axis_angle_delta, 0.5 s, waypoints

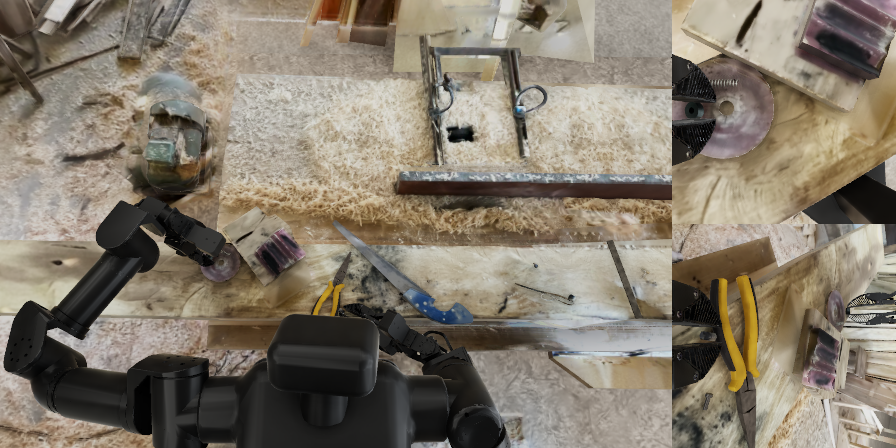R 216 -52 19, 45 74 -50, 86 -52 0, 14. L 357 291 38, -12 -23 -97, -89 46 0, 15. Camera 11 -5 1263, 33 -2 -94, 0 -100 2

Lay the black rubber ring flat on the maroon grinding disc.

right position: 0.3 0.3 -0.1; rotation: 0.01 -0.75 0.66 0.2; gripper: 1.3
left position: 0.0 0.0 -0.6; rotation: -0.61 0.63 -0.48 0.1; gripper: 0.0
